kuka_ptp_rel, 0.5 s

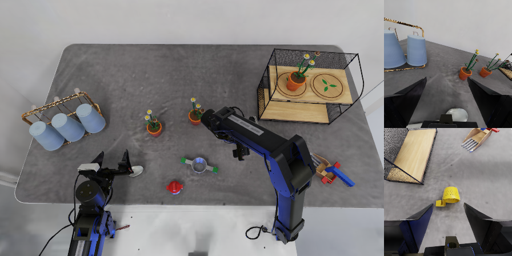R joints 37 114 84 -72 35 129, 317 -192 63, 15 -58 -80, -99 -9 -13, 69. L joints -3 2 1 -12 2 -16, 238 285 116, 96 -7 -26, 0 -96 27, 94. Camera -7 2 887, 41 1 -91, 1 -100 -1

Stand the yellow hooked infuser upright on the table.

R: PTP_REL {A1 -0.22, A2 -0.31, A3 -0.35, A4 0.41, A5 -0.04, A6 -0.33}
R: GRIP(68.0)
